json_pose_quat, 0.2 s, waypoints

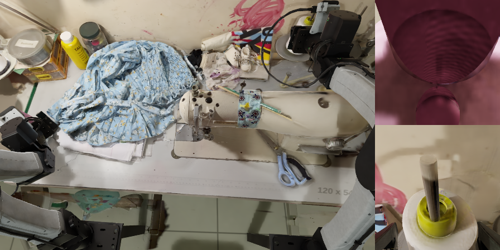R 607 -300 166, 90 2 -43, 2 -100 -1, 69. L 308 552 41, 59 68 -44, 75 -66 -1, 91. Camera 55 -3 723, 38 6 -92, 6 -100 -3
{"right": {"position": [0.607, -0.300, 0.166], "rotation": [0.008, -0.845, -0.005, -0.535], "gripper": 0.069}, "left": {"position": [0.308, 0.552, 0.041], "rotation": [0.223, -0.774, -0.349, -0.479], "gripper": 0.091}}

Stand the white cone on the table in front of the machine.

{"right": {"position": [0.607, -0.300, 0.164], "rotation": [0.008, -0.847, -0.005, -0.531], "gripper": 0.055}, "left": {"position": [0.311, 0.554, 0.047], "rotation": [0.222, -0.765, -0.346, -0.496], "gripper": 0.077}}
